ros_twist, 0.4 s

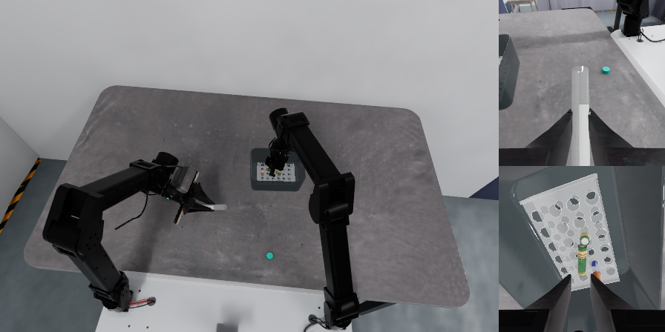R 451 -107 76, 6 18 -98, -97 26 -1, 20. L 260 74 115, -17 -90 -41, -98 19 -1, 16. Camera -113 -47 942, 54 2 -84, 7 -100 3

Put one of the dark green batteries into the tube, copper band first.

right_twist: {linear: {x: 0.000, y: 0.000, z: 0.000}, angular: {x: 0.00, y: 0.00, z: 0.00}}
right_gripper: {position: 0.021}
left_twist: {linear: {x: 0.000, y: 0.000, z: 0.000}, angular: {x: 0.00, y: 0.00, z: 0.00}}
left_gripper: {position: 0.000}
